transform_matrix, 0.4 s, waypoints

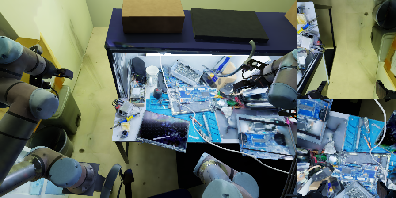R 404 -390 380, 32 9 -94, -25 97 0, 88. L 372 456 414, 46 2 -89, -2 100 1, 87. Camera -85 32 992, 54 3 -84, 8 -100 2
right matrix: -0.914 -0.250 0.318 0.404 -0.235 0.968 0.086 -0.390 -0.330 0.004 -0.944 0.380; gripper: 0.088
left matrix: -0.889 -0.017 0.458 0.372 -0.010 1.000 0.019 0.456 -0.458 0.012 -0.889 0.414; gripper: 0.087

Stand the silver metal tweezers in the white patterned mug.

right matrix: -0.719 -0.695 -0.021 0.416 -0.694 0.719 -0.031 -0.242 0.037 -0.008 -0.999 0.265
